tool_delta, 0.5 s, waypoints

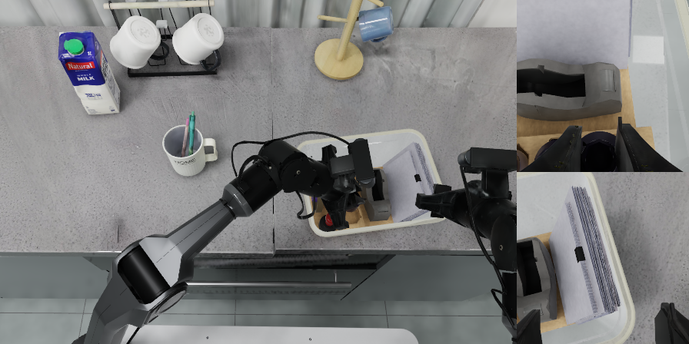R 334 627 267, 7 79 61, 100 -1 -10, 59. L 189 714 299, 67 74 7, 6 4 -100, 17. Camera 849, 1 90 44, 100 -1 0

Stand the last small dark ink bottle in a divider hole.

R500500500500500500499 L490511512494500499483
